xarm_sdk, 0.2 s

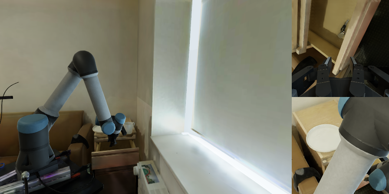R 486 32 28, 11 54 -84, -25 -80 -55, 38. Camera -208 -836 540, 79 60 -13, 60 -80 2
arm.set_servo_cartesian([485.8, 31.8, 28.4, -146.9, 2.7, -15.7])
arm.set_gripper_position(383)

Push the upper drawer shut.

arm.set_servo_cartesian([492.8, 17.7, -48.2, -138.7, 2.8, -11.1])
arm.set_gripper_position(382)
